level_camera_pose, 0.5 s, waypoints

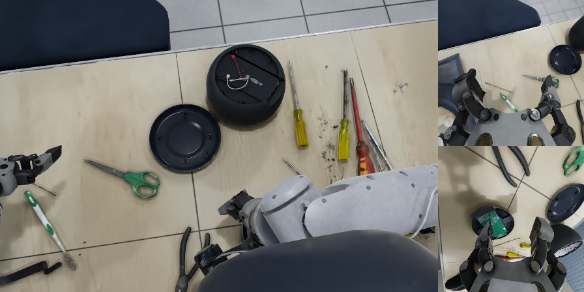R 43 775 111, -26 96 12, -56 -25 79, 82. L -335 691 235, 11 61 78, 99 -2 -12, 121. Camera 856, 0 95 32, 100 0 0
R511694278474596512444475579082 L416673309511561578599498488121

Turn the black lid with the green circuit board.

R518701264509599512419500558082
